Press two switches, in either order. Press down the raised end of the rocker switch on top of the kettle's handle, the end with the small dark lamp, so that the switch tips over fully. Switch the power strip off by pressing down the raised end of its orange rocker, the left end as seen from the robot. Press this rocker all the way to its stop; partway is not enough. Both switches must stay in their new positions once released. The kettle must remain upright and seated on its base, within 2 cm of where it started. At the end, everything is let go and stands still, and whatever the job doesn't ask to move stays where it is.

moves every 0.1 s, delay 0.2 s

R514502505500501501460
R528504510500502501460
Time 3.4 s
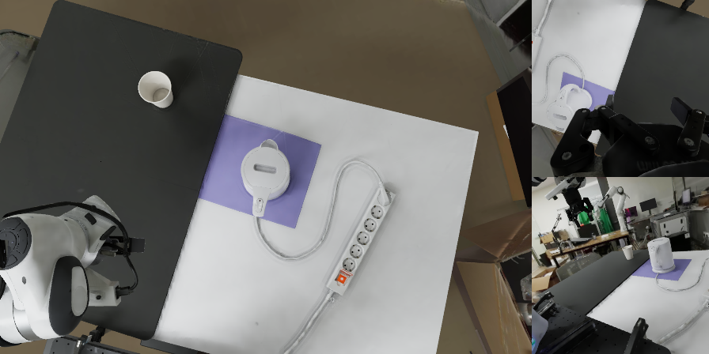C583 R426744245512599498401512500087e429632136

R541505516501503502460
R535504516501502502460
R537507520501501502460
R536509522501501502460
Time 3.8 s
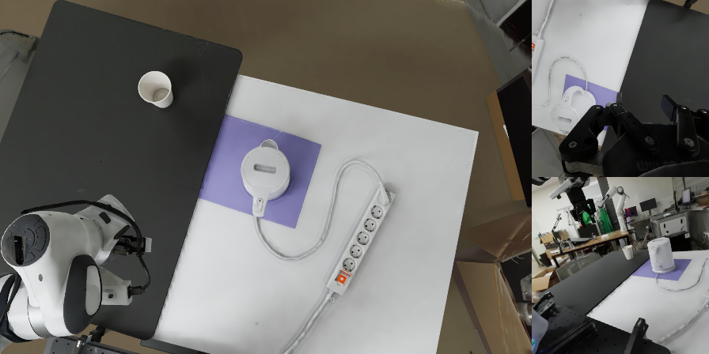C583 R433745245511599497401511503058e430632137

R540512524502501503460
R533509521502501502467
R534512521502501502477
R535514522502501502487
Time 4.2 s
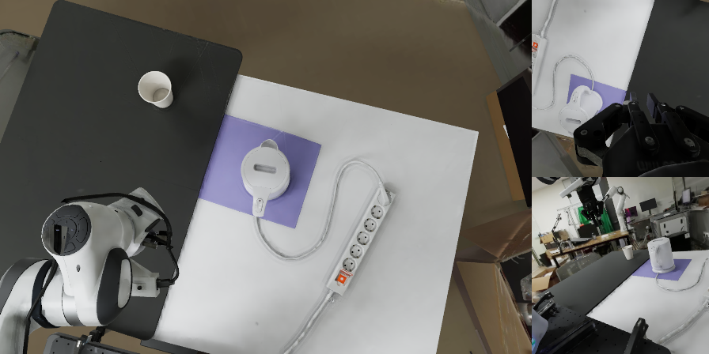C583 R443748249509600497401509506017e432632142

R539516524502502503500
R532513520
R533516521501501503500
R533518522502501503500
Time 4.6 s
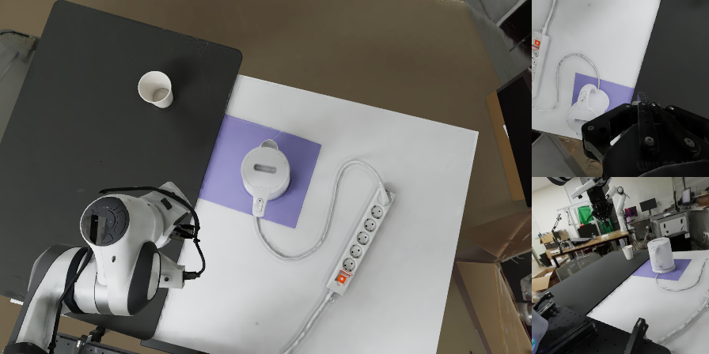C583 R453752253508600497401508509000e435634147

R536520524502502503500
R529516521502501503500
R530519521502501503500
R532521522502502503500
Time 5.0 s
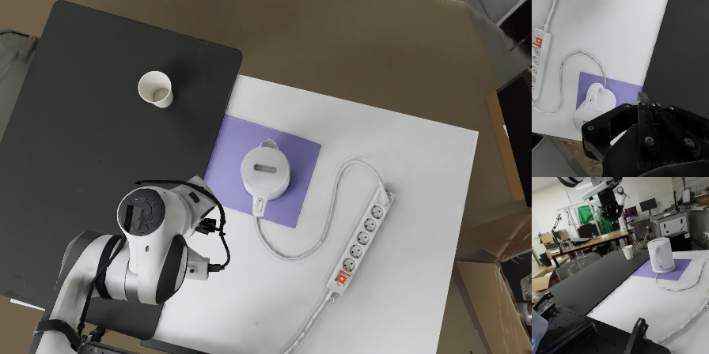C583 R463757256506600497401506512000e438636154

R536524523502502504500
R529519520502501503500
R531521521502501503500
R532524522502502503500
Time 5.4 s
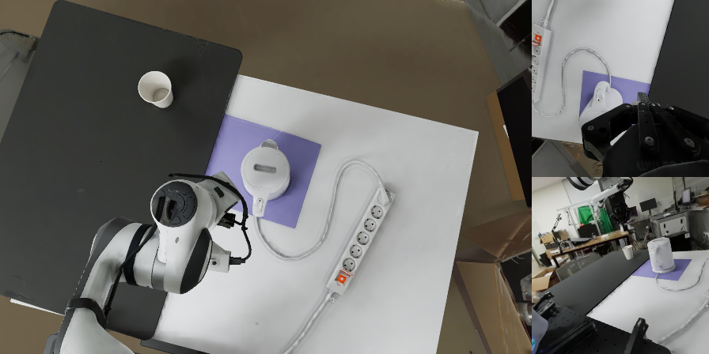C583 R472763260504600498401504515000e442639161

R533525522503502503500
R528522520503502503500
R526521518502500502500
R522518517
